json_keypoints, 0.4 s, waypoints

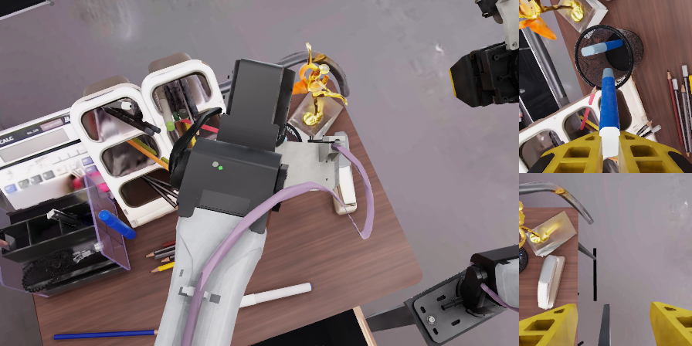R 247 -277 268, 51 -4 -86, -8 -100 -1, 49. L 281 18 217, 37 -24 -90, -82 36 -43, 9. Camera 72 113 793, 31 -15 -94, -43 -90 0
{"right": {"points": [185.5, -272.2, 371.5, 249.6, -242.0, 268.6, 243.9, -311.3, 268.2]}, "left": {"points": [236.6, 47.0, 324.6, 268.9, 23.4, 210.5, 292.5, 13.0, 222.9]}}

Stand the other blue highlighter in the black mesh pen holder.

{"right": {"points": [185.5, -272.0, 371.5, 249.6, -241.5, 268.5, 243.7, -311.7, 268.1]}, "left": {"points": [253.1, 26.1, 338.8, 280.9, 3.8, 223.7, 297.1, -5.2, 231.1]}}
